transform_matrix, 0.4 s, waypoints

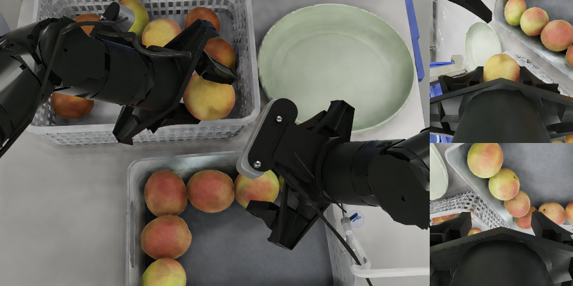R 286 -54 122, 38 43 -81, -88 43 -19, 79. L 370 25 151, 30 -60 -74, -42 61 -67, 50. Camera 3 1 726, 47 2 -88, 1 -100 -2
right matrix: -0.271 -0.883 0.385 0.286 -0.791 0.432 0.434 -0.054 -0.549 -0.187 -0.815 0.122; gripper: 0.079
left matrix: -0.855 -0.423 0.300 0.370 -0.514 0.610 -0.603 0.025 0.072 -0.670 -0.739 0.151; gripper: 0.050

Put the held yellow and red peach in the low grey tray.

right matrix: -0.102 -0.952 0.289 0.313 -0.645 0.284 0.710 -0.043 -0.758 -0.114 -0.643 0.163; gripper: 0.080
left matrix: -0.958 -0.137 0.252 0.350 -0.284 0.572 -0.770 0.009 -0.038 -0.809 -0.587 0.159; gripper: 0.046
